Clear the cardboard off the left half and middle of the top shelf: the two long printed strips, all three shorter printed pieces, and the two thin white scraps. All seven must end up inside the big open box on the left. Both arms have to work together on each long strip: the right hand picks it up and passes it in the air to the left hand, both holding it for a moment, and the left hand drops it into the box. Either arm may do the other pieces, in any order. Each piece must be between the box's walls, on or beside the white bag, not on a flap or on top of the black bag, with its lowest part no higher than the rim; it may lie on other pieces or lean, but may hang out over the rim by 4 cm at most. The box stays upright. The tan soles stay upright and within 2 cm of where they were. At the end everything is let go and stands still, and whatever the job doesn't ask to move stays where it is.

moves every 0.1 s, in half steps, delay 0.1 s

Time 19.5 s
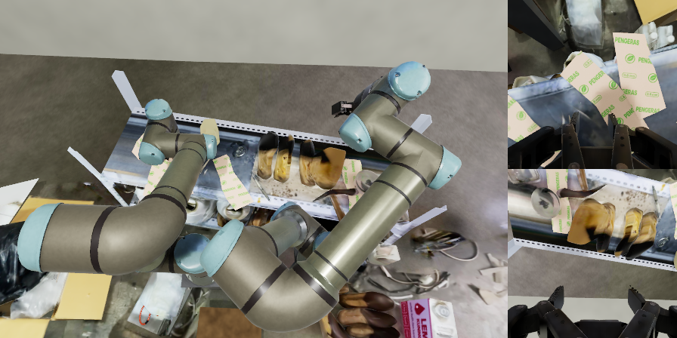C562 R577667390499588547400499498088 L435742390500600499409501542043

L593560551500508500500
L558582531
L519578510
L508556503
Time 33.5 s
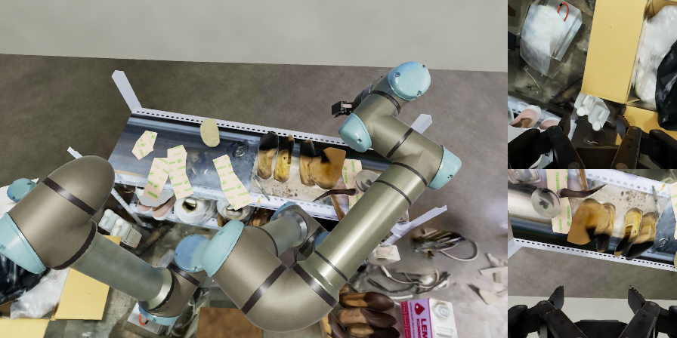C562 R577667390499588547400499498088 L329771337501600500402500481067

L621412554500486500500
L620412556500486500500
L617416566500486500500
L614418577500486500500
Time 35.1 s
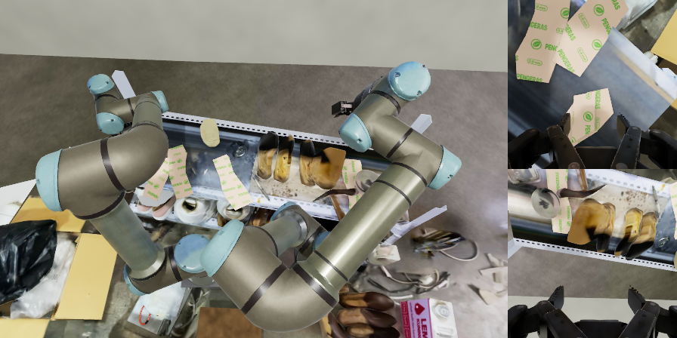C562 R577667390499588547400499498088 L376747421500600500415500448067

L502578520
L501558508
L500528500
L500514500
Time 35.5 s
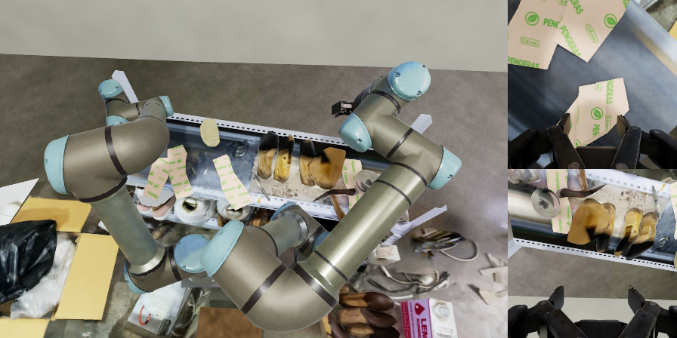C562 R577667390499588547400499498088 L377758424500600500414500448067

hold
hold
L500514502
L501526506
L501538508498502500500
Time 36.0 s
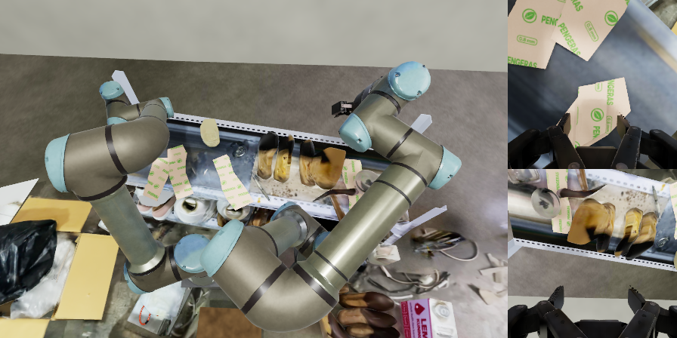C562 R577667390499588547400499498088 L376760424500600500414500448067

L501544508498504500500
L500536504
L500524504
L502512500
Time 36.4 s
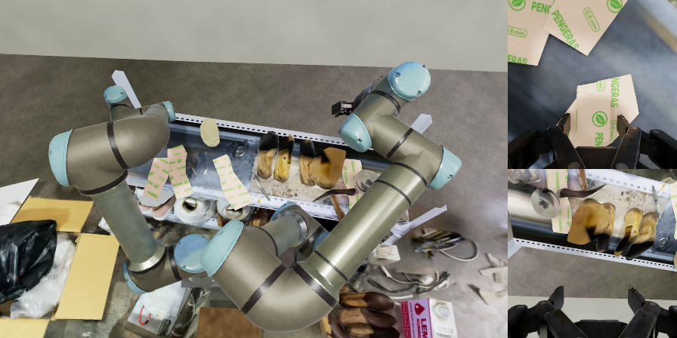C562 R577667390499588547400499498088 L376766425500600500414500450067

L502506500
hold
hold
hold
hold
L500502500
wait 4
L500496500
L500490500
L500490500
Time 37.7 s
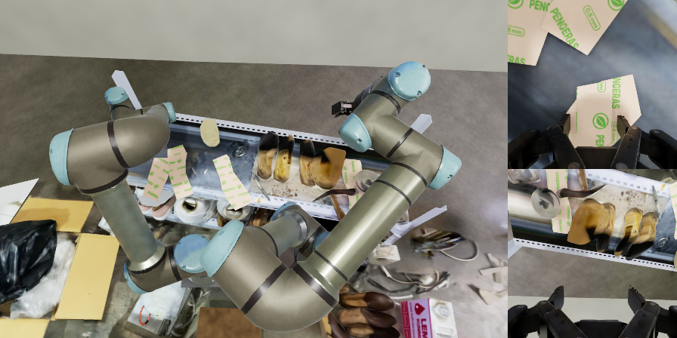C562 R577667390499588547400499498088 L377767425500600499414500450067

L500490502
L500494502
L500494502
L498496502
L498496502
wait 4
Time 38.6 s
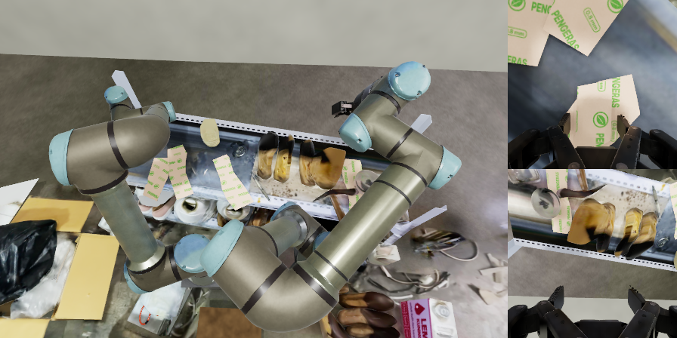C562 R577667390499588547400499498088 L377766425500600499414500450067

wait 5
L500500500500500500471
L500500500500500500471
L500500500500500500472
L500500500500500500489
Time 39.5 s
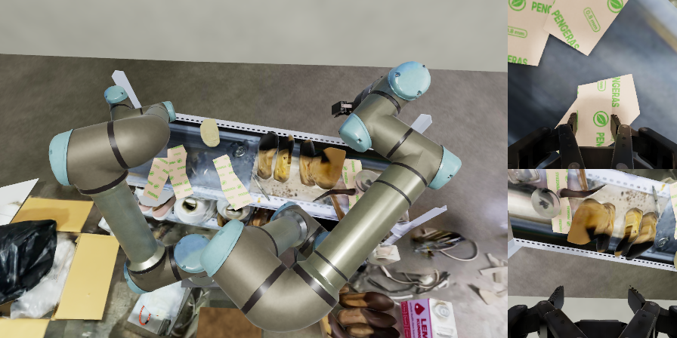C562 R577667390499588547400499498088 L377766425500600499414500450049

L500500500500500500490
L500500500500500500490
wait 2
L500482500
L500464500
L499424494
L500400486
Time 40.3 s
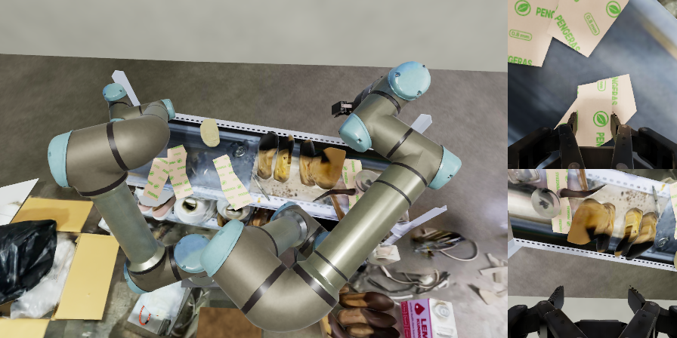C562 R577667390499588547400499498088 L377760425500600499414500450049

L495396442502504500490
L494414402502508500490
L491450362500510500490
L492474354500510500490
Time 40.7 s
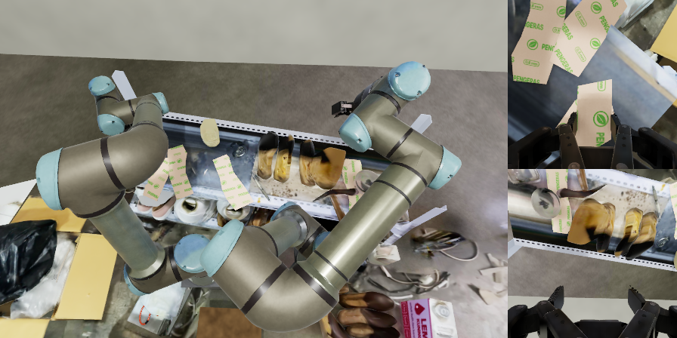C562 R577667390499588547400499498088 L376743410500600500412500453049

L488492346500510500490
L486490349500512500490
L478498350500512500490
L470506351500512500490
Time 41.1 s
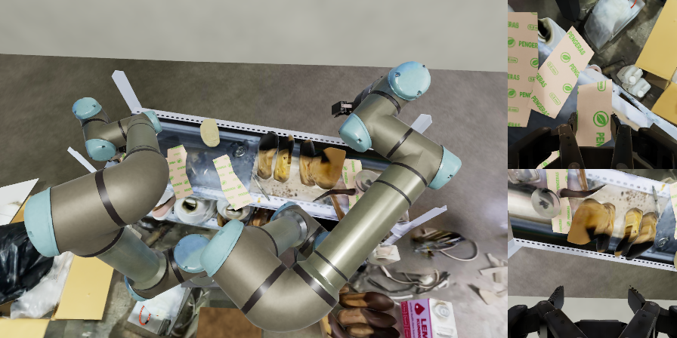C562 R577667390499588547400499498088 L373742382500600500408500460049

L451522359500512500490
L440532366500514500490
L419550381500514500490
L410560392500512498490
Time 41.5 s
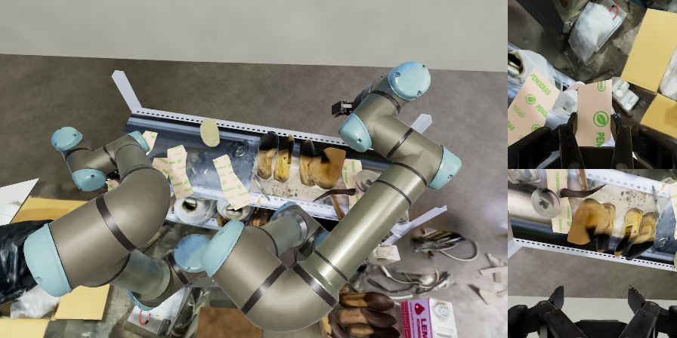C562 R577667390499588547400499498088 L362747357500600500405500468049

L397574412500512498490
L392578424500512498490
L386584437500512500490
L386586441500510500490
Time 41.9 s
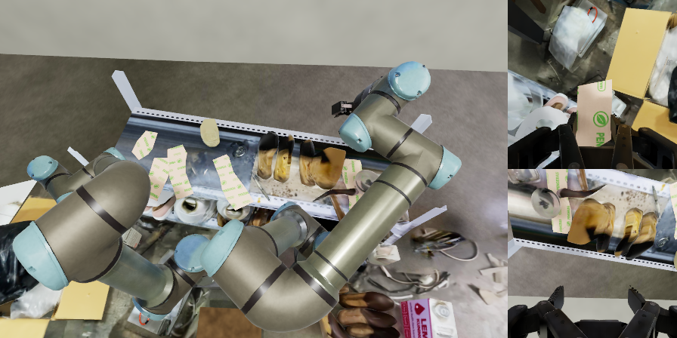C562 R577667390499588547400499498088 L343760342500600500403500475049

L384586443500510500490
L384586443500512500490
L384586443500512500490
L386588443500512500490
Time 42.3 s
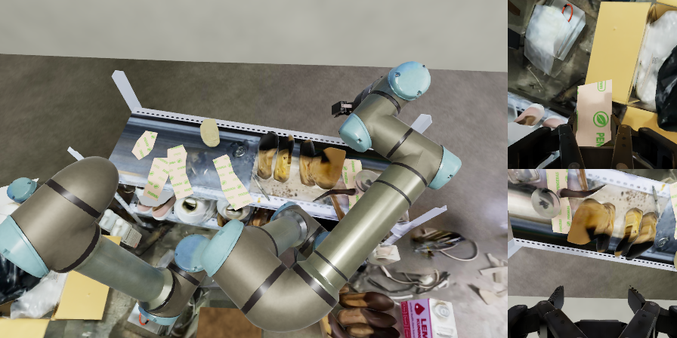C562 R577667390499588547400499498088 L318777330500600500401500483049

L384588443500510500490
L384588443500510500490
L386588443500510498490
L386588443500512498490
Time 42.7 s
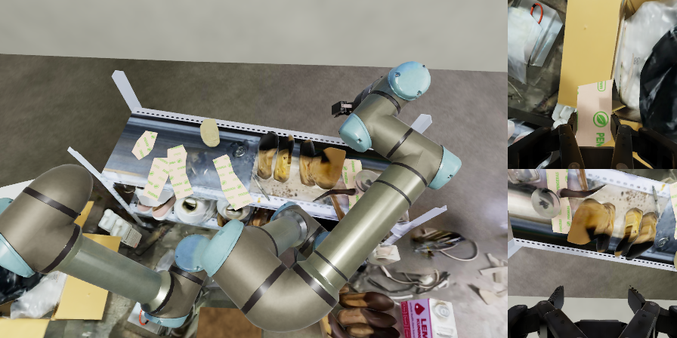C562 R577667390499588547400499498088 L299791321500600500401500489049

L389592445500512498490
L391596447500510500490
L412614454500508500490
L429630460500506500490
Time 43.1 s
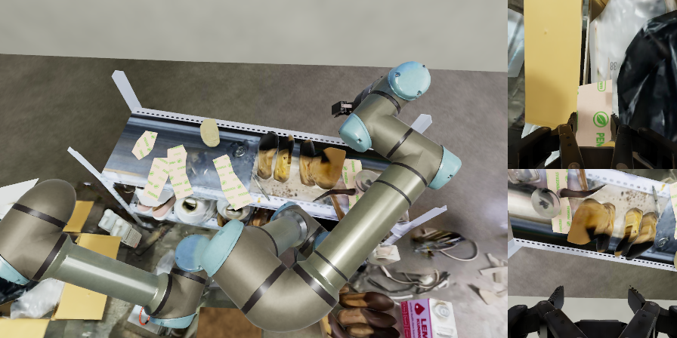C562 R577667390499588547400499498088 L279808312500600500400500495049

L459646477
L476650487500502498490
L498636496
L500618498
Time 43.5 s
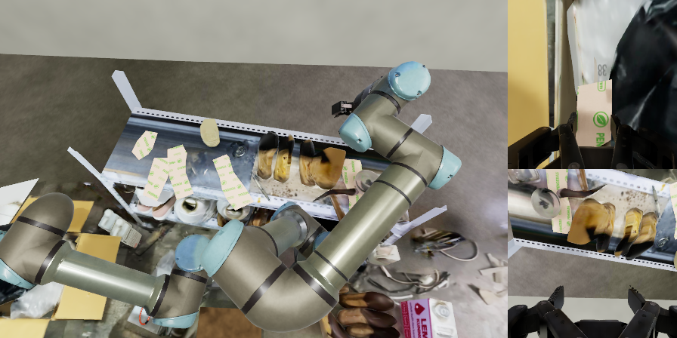C562 R577667390499588547400499498088 L273834309500600500400500497049

L504582500
L502560500
L504530500
L504516500
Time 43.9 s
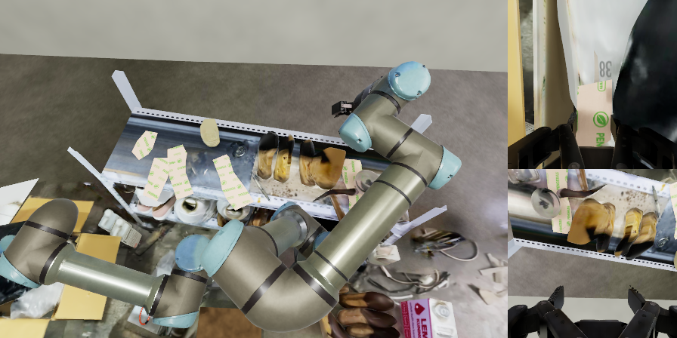C562 R577667390499588547400499498088 L273845308500600500400500497049

L504504500
L504504500
L502504500
L502504500
hold
L502504500
L502504500
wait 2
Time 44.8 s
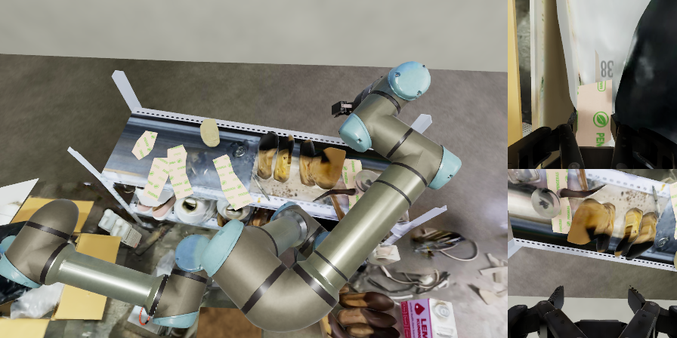C562 R577667390499588547400499498088 L273846308501600500400501497049

hold
hold
L500500500500500500536
L500500500500500500536
L500482500500500500536
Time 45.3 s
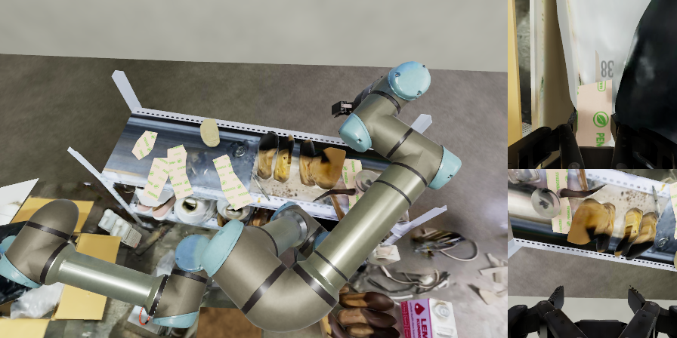C562 R577667390499588547400499498088 L273846308501600500400501497061

L500466500500500500524
L500424500500500500511
L498394500
L504362503
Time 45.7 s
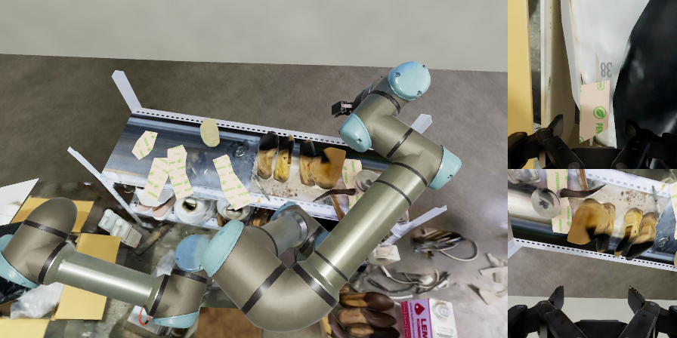C562 R577667390499588547400499498088 L274835308501600500400501497085

L509354507
L537356524
L559366539
L587384554
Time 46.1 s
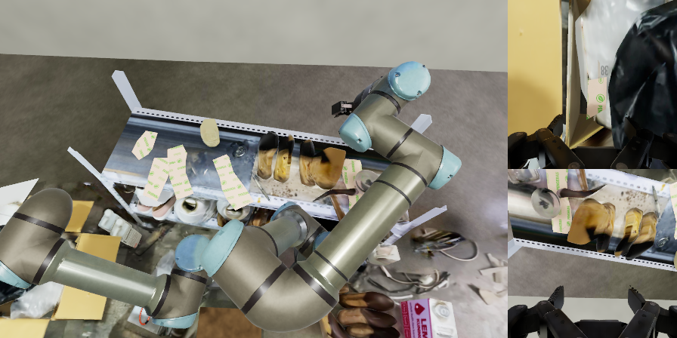C562 R577667390499588547400499498088 L279810311501600500400501497085

L598398561
L607410566
L607410566
L607410566
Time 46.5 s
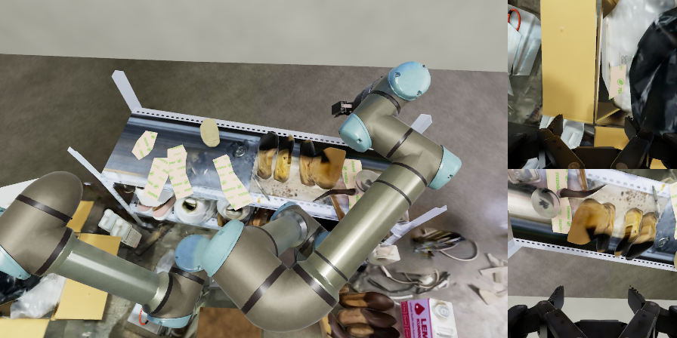C562 R577667390499588547400499498088 L298793322501600500400501497085

L607410566
L609410565
L608410563
L610410563
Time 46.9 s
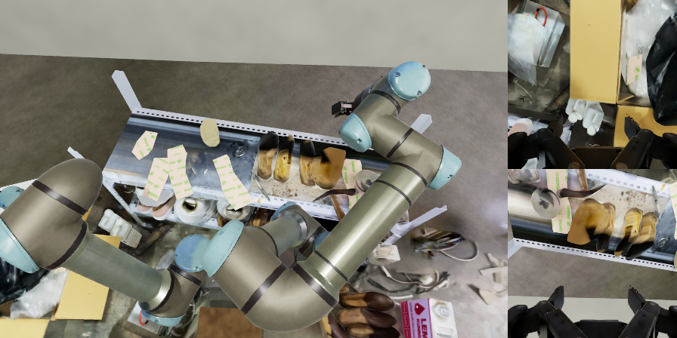C562 R577667390499588547400500498088 L318777334501600500400501497085

L610412563
L611412565
L609412565
L611414565
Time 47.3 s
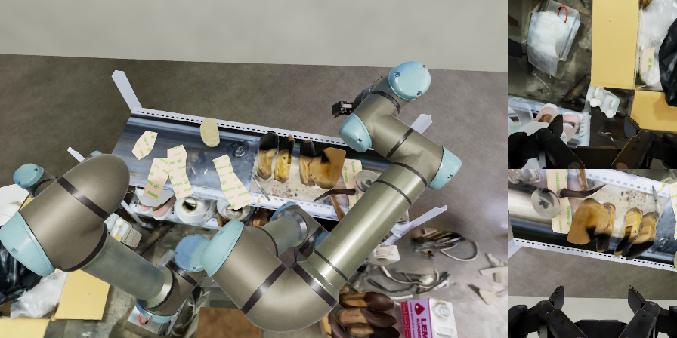C562 R577667390499588547400500498088 L338761346501600500400501497085

L611416565
L612424573
L612432579
L612448591
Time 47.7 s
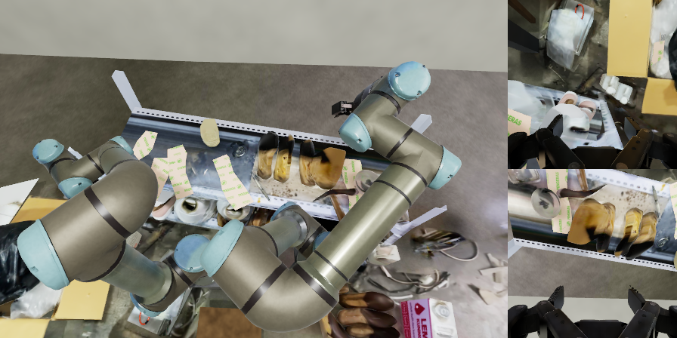C562 R577667390499588547400500498088 L358747359501600500400501497085

L610458597
L607474606
L604484610
L598496615
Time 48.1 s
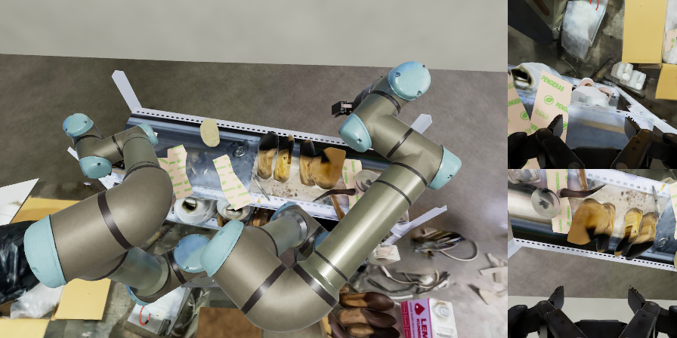C562 R577667390499588547400500498088 L378741378501600500400501497085

L597504617
L590524612
L585542607
L557568570
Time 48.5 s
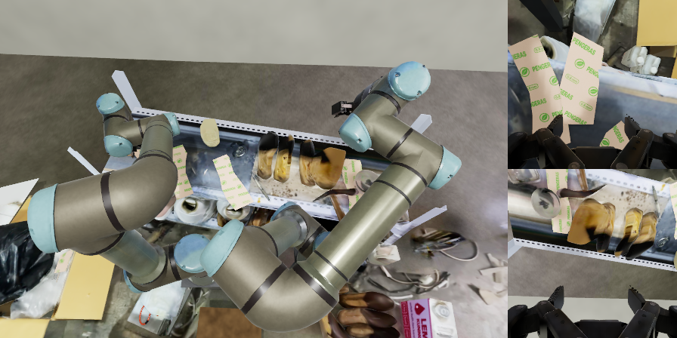C562 R577667390499588547400500498088 L394745398501600500400501497085

L535582540
L511572511
L506552503
L500524500
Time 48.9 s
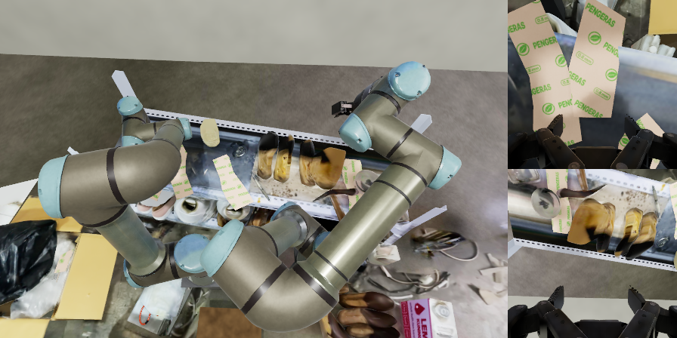C562 R577667390499588547400500498088 L399757404501600500400501497085

L500510498
hold
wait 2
L502512500
L502524498500500498500
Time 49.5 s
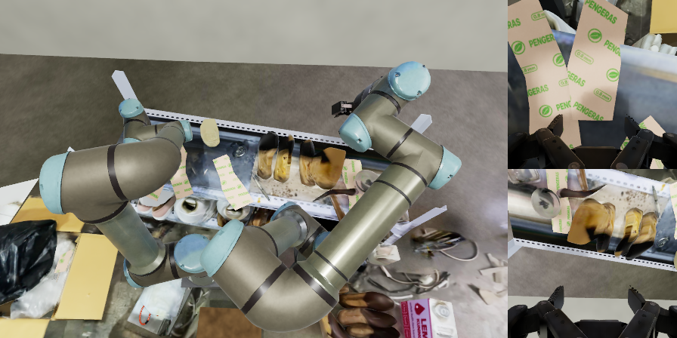C562 R577667390499588547400499498088 L399759403501600500400501497085

L502540498500500496500
L502548498
L502540500
L502528500
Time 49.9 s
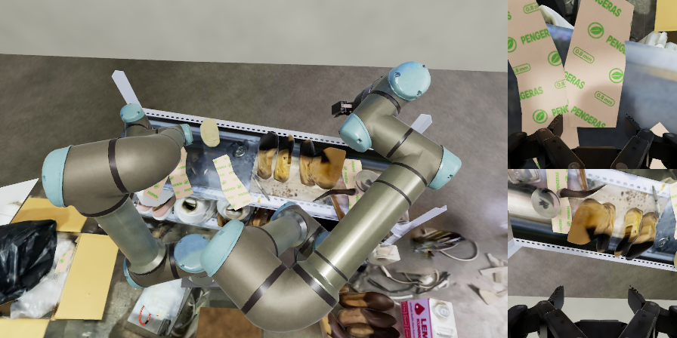C562 R577667390499588547400499498088 L399767403502600500400502497085

L502512500
L502506500
hold
hold
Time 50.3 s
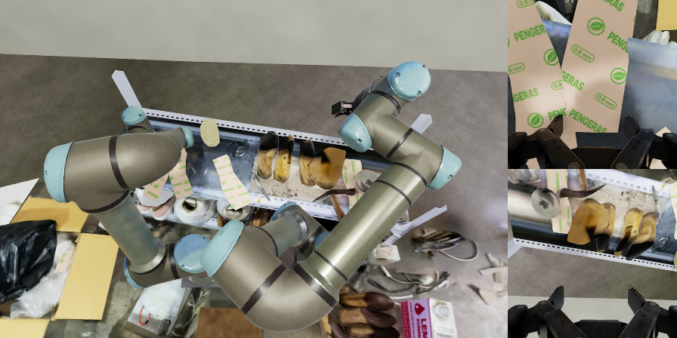C562 R577667390499588547400499498088 L399768403502600500400502497085

L500500500500500498477
L500500500500500498477
L500500500500500500478
L500500500500500500490
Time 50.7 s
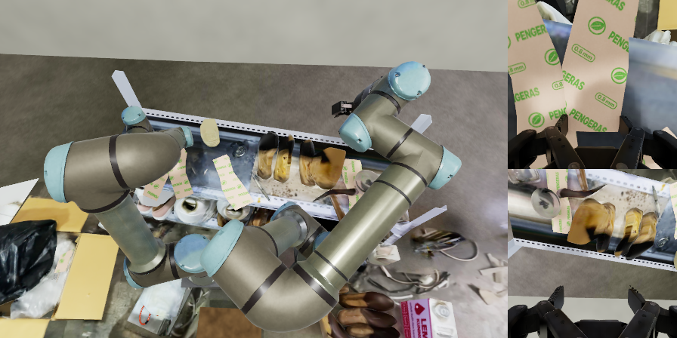C562 R577667390499588547400499498088 L399768403503600500400503497072

L500500500500500500490
L500500500500500500490
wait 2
L498484498
L498466498
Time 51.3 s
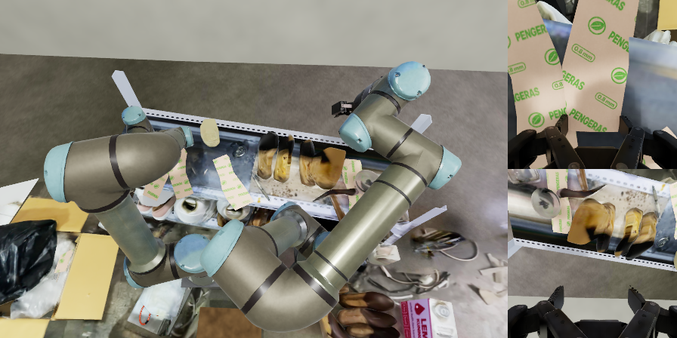C562 R577667390499588547400499498088 L399768403503600500400503497072

L495424495
L491396493
L463390458
L439406427
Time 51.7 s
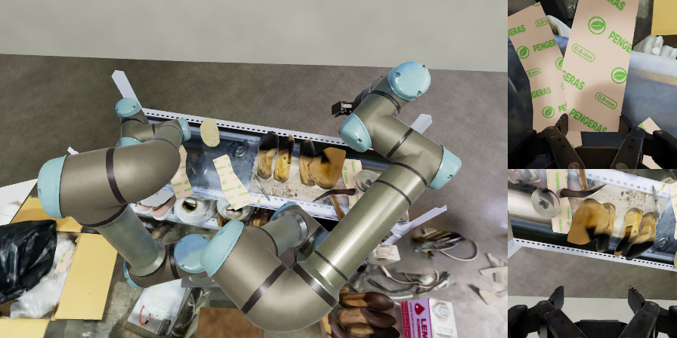C562 R577667390499588547400499498088 L397752401503600500400503497072

L413438396500498500490
L408462388
L401484381500496502490
L399488383
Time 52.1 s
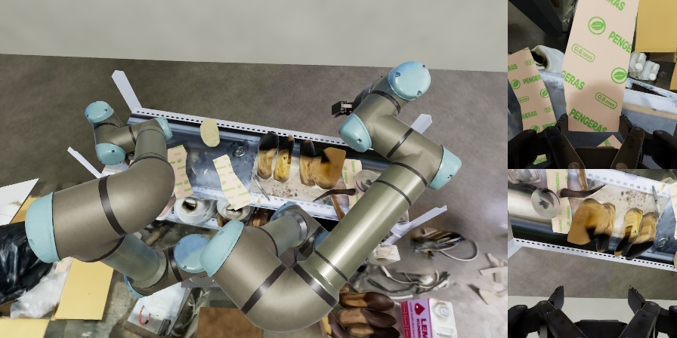C562 R577667390499588547400499498088 L381743381503600500400503496072

L394504390
L389514397500498500490
L384536407
L381546416500496502490
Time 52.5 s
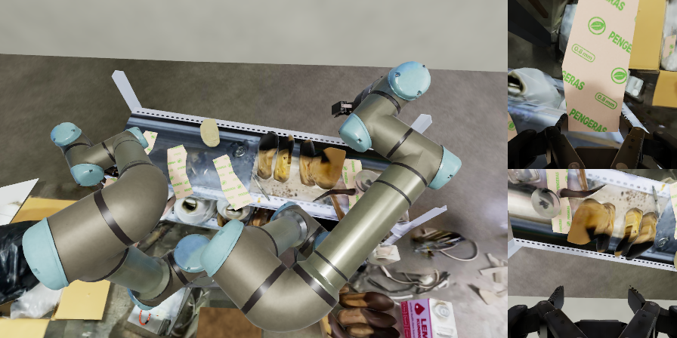C562 R577667390499588547400499498088 L361746362502600500400502495072

L380566428
L381572436500496502490
L382582444
L383582446500496500490
